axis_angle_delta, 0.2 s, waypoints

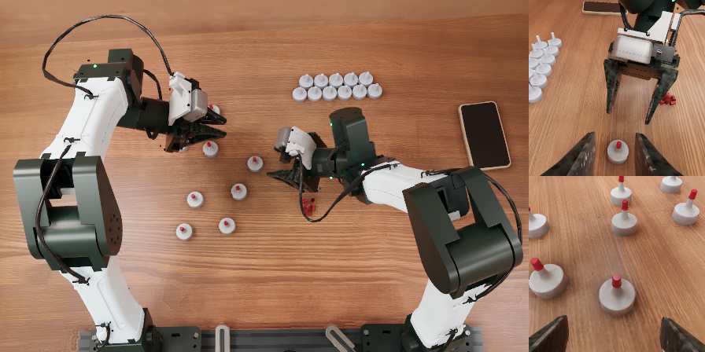R 350 3 52, 22 84 -50, 96 -27 -3, 57. L 374 105 170, -2 -91 -42, -100 0 5, 26. Camera 27 9 911, 32 2 -95, -1 -100 -3

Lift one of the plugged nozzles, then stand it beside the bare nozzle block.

right position: 0.3 0.7 0.8; rotation: 0.63 -0.46 0.63 2.3; gripper: 5.6
left position: 0.3 -0.7 -0.5; rotation: -0.28 -0.83 -0.48 1.9; gripper: 2.6
